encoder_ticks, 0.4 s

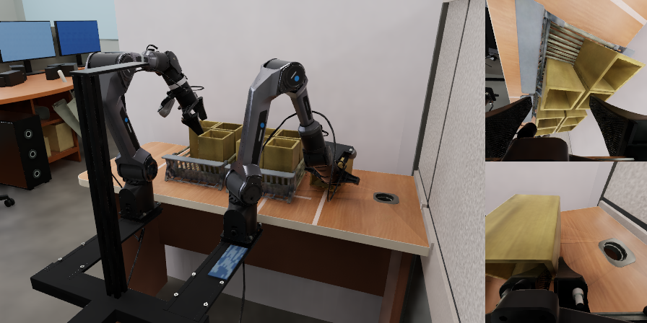R joints -42 103 -32 -41 -33 21, 332 -343 36, 76 -20 -61, -25 -97 0, 7. L joints 4 70 -57 -24 65 -97, 263 97 195, 31 -34 -89, 92 34 19, 99. Camera -770 -462 515, 87 35 -36, 37 -93 0
1575,3219,1688,1577,1676,2284,7,2098,2850,1402,1779,2789,941,99

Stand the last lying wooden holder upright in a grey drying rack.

1576,3118,1653,1420,1751,2473,0,2258,2841,1447,1762,2810,1073,99
